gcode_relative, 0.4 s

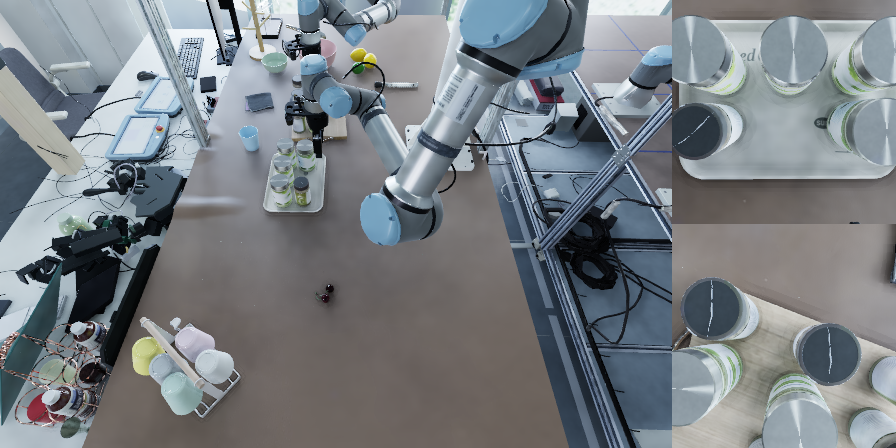R 518 -201 175, 0 0 -100, 43 -90 0, 86. L 467 208 180, 0 0 -100, 2 -100 0, 73. Camera 363 1110 1018, 3 -57 -82, -100 -4 -1

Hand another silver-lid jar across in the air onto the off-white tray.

T1 G91 G1 X0.0 Y-0.3 Z-18.0 A0.0 B0.0 C0.0 S85.7
T2 G91 G1 X-0.4 Y0.0 Z-0.1 A-0.1 B-12.9 C-0.3 S73.8
